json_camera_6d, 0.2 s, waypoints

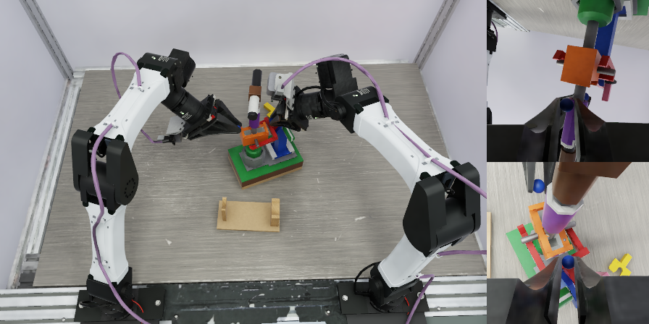R 72 -102 918, -83 5 55, 13 -95 29, 13. L -23 -79 921, 68 51 52, 8 -76 65, 13. Camera 959, -1 -51 -86
{"right": {"position": [0.072, -0.102, 0.918], "rotation": [-0.536, -0.311, -0.785, 0.128, -0.949, 0.289], "gripper": 0.013}, "left": {"position": [-0.023, -0.079, 0.921], "rotation": [-0.727, 0.401, 0.558, 0.077, -0.759, 0.646], "gripper": 0.013}}

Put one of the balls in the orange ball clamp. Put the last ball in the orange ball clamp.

{"right": {"position": [0.069, -0.100, 0.919], "rotation": [-0.539, -0.314, -0.782, 0.137, -0.948, 0.287], "gripper": 0.000}, "left": {"position": [-0.019, -0.081, 0.923], "rotation": [-0.727, 0.395, 0.561, 0.078, -0.764, 0.640], "gripper": 0.000}}
